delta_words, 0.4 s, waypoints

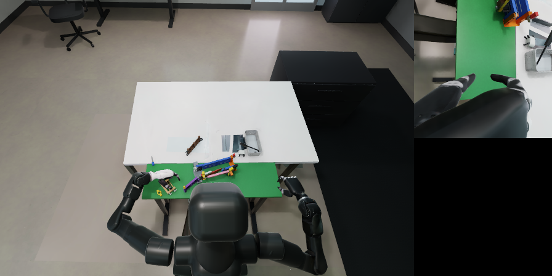R 397 1078 420, -44 82 36, -2 -41 91, 23, tips 2 91 166, 2 134 185, -10 96 122, -27 101 119, -48 106 117. L -182 1175 458, 52 76 -39, 64 -4 77, 59, tips -5 89 166, -4 163 173, 7 110 114, 24 113 115, 42 111 114. Camera 1249, 1 83 56, 100 -1 0

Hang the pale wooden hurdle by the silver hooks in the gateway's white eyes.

R right 0 tipaway 0 open 4t500500500i500500500 L left 38 down 14 away 7 tipaway 19 cw 6 tipleft 21 open 6i500500500
